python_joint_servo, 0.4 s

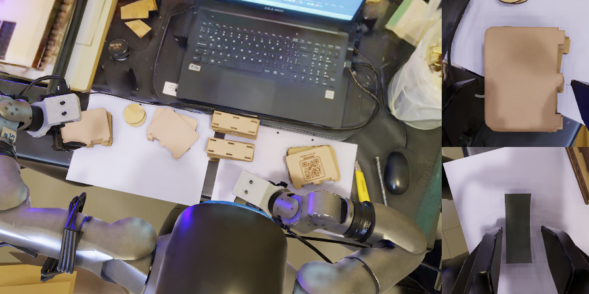R joints -49 -55 54 -51 83 67 -26, 139 -39 23, 13 46 -88, 97 -25 2, 33. L joints -61 103 -92 32 -54 -25 -65, 198 350 49, 17 -40 -90, -91 -42 1, 81. Camera 103 27 761, 16 3 -99, 21 -98 1
right.servo_j([-0.847, -0.956, 0.936, -0.896, 1.450, 1.177, -0.460])
right.gripper.move(0.033)
left.servo_j([-1.058, 1.802, -1.607, 0.562, -0.939, -0.430, -1.140])
left.gripper.move(0.081)

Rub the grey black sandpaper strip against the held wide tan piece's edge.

right.servo_j([-0.898, -1.075, 0.822, -0.932, 1.555, 1.160, -0.373])
right.gripper.move(0.034)
left.servo_j([-1.110, 1.881, -1.565, 0.522, -0.898, -0.340, -1.212])
left.gripper.move(0.082)
